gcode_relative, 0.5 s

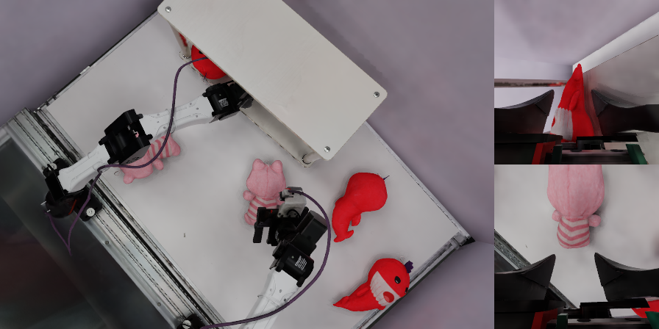R 378 -155 103, 12 50 -86, 72 -64 -27, 84. L 660 273 116, 79 56 -26, 0 -42 -91, 83. Camera 394 -41 1191, 4 5 -100, 75 -66 0

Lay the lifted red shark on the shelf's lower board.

T1 G91 G1 X-0.3 Y0.7 Z0.3 A0.3 B0.1 C0.0 S83.7
T2 G91 G1 X-6.1 Y-5.0 Z0.8 A-0.1 B0.1 C0.2 S84.0
